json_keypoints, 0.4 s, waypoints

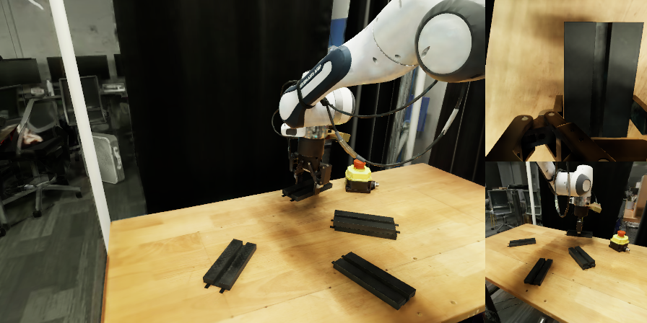R 698 -130 62, 2 2 -100, -100 -5 -2, 64. Camera 88 495 480, 79 -51 -35, -55 -83 -3
{"arm": {"points": [696.2, -132.9, 182.2, 740.1, -128.3, 63.0, 656.4, -132.6, 61.5]}}

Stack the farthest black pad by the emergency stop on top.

{"arm": {"points": [687.6, -133.2, 186.2, 709.3, -131.8, 66.1, 665.0, -133.6, 66.3]}}
